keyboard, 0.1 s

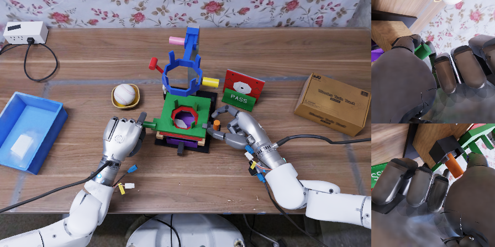R 74 739 380, -86 43 27, -32 -6 -94, 38, tips -49 -137 236, -47 -185 236, -19 -143 134, -1 -140 129, 18 -149 122. L -133 766 402, 13 64 76, -1 -76 64, 10, tips -54 155 222, -53 173 223, -29 149 127, -8 150 123, 8 157 114. Camera 863, -1 89 46, 100 1 0

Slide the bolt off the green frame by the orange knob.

R> z2 L> d3 x1
